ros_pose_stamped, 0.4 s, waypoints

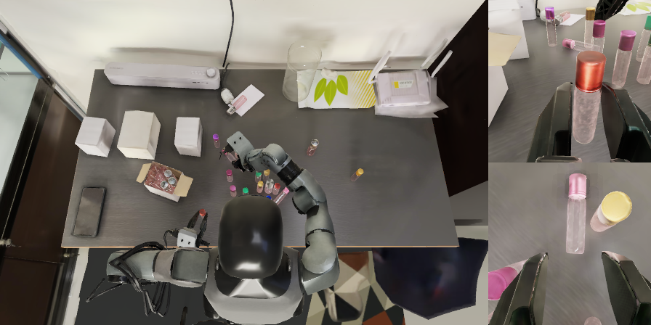R 337 54 73, 32 39 -86, 67 -74 -8, 36. L 156 155 77, 95 -30 -9, -31 -95 -2, 18. Camera -31 16 1053, 35 2 -94, 4 -100 -1
right_pose: {position: {x: 0.3369, y: 0.0542, z: 0.0725}, orientation: {x: -0.904, y: -0.339, z: -0.225, w: 0.131}}
right_gripper: {position: 0.0357}
left_pose: {position: {x: 0.1561, y: 0.1552, z: 0.0772}, orientation: {x: 0.729, y: -0.120, z: 0.666, w: 0.098}}
left_gripper: {position: 0.0184}

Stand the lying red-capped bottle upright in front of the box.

right_pose: {position: {x: 0.3395, y: 0.0539, z: 0.0652}, orientation: {x: -0.904, y: -0.340, z: -0.223, w: 0.131}}
right_gripper: {position: 0.0364}
left_pose: {position: {x: 0.1555, y: 0.1548, z: 0.0738}, orientation: {x: 0.729, y: -0.117, z: 0.667, w: 0.103}}
left_gripper: {position: 0.0111}
